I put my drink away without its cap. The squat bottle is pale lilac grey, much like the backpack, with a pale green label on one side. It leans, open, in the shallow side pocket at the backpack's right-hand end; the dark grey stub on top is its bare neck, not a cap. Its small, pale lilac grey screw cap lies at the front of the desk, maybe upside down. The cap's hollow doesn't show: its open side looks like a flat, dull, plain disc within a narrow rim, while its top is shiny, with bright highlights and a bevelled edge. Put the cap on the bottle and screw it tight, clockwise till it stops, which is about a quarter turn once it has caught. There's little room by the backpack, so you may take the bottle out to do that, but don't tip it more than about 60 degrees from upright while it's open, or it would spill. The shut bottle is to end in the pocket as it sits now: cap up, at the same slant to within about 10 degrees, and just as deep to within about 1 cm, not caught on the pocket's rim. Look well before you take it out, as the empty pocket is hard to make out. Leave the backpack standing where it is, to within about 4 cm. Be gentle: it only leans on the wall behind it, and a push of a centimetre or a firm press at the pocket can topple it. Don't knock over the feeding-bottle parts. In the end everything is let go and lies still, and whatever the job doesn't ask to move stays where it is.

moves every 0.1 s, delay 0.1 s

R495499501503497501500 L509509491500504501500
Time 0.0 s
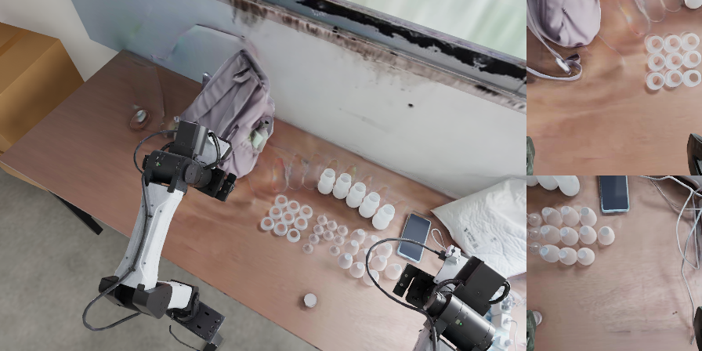C558 R590694298523587543585504448098 L471694365527586544588497453098

R489498502506495502500 L518517483499508501500
R483497504509492503500 L524523476499511501500
R485492504509493502500 L516512482501507500500
R483490504511492502500 L516512481502507500492
R483491504512492502500 L519515479502508500492
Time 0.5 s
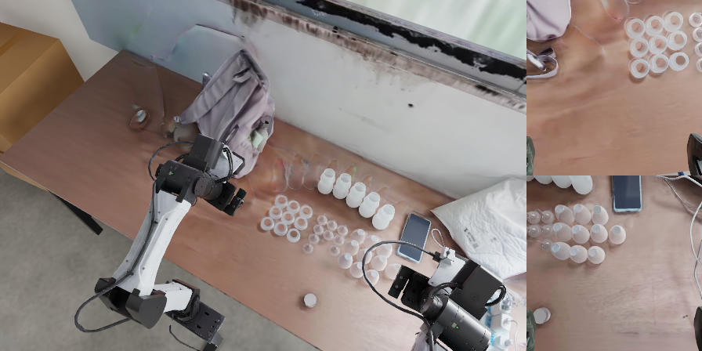C558 R586695299518586548587508452098 L478701359530588538582497443096

R480491504513491503500 L523521474501511501500
R484491503510492502500 L515513482501507500500
R483491504510491502494 L515514483501506500495
R482492505511491503494 L519516481502507500495
R480491505513490503500 L523521475501510501500
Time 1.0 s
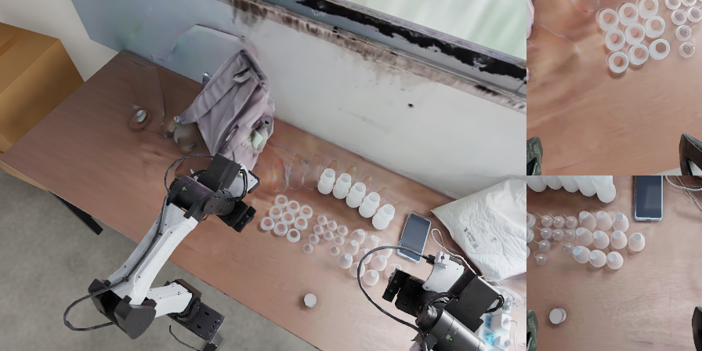C558 R581694300511582557590516460094 L486709351534588533573497432087

R484490504511492502500 L515514482501506501500
R483490504511491502500 L514514483501506501500
R482491505512491503500 L518516482501507500500
R479491505513490503500 L522521476501510500500
R482490504511492502500 L515515483501506500500
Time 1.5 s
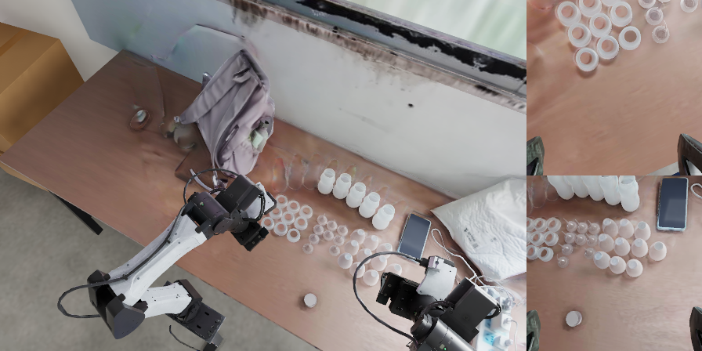C558 R577693301504576565592522468093 L494717343536589528564498423086

R482489504511491502495 L514515483501506500492
R481490504512491503495 L518516482501507500492
R479491504513490503500 L522521476500510500500
R483490503511492502500 L515515483500506500500
R482489503511491502500 L515518483500506501495
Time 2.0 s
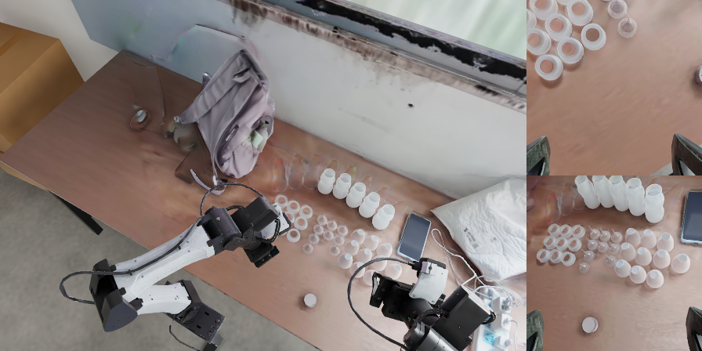C558 R571692303496569573593528478088 L503725334539589522553498415078

R482490503511491503500 L520521482500507502495
R479490503512490503500 L523527477499510503500
R483490503511491502500 L515520484499506502500
R482490502511491502500 L515519483500507502500
R481490503512490503500 L519520481500508501500
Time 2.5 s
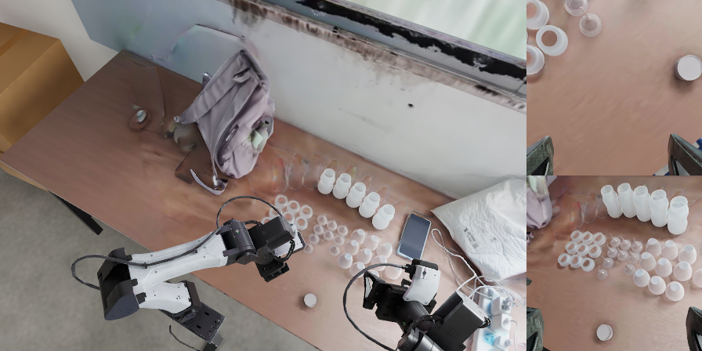C558 R565690304487560579594533490088 L511734325540590516541498409074

R478490503513490504500 L523526476499511502500
R482490502511492503500 L514521483499507502500
R480490501510491503494 L515520482499507502492
R479490502511491504494 L519520479499509501492
R478490502511490505500 L522525476499510502500
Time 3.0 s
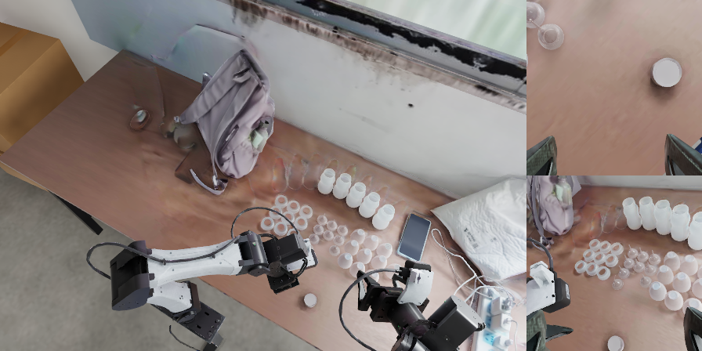C558 R561689305480551584593536501084 L520741317541591511529498404068

R480491500509491505500 L514521481499508502500
R481491500509492504500 L511517483499507502495
R482491501509492504500 L511514485499507501495
R482491500508492504500 L512514485499507501500
R484492499506493504500 L510512487499506501500
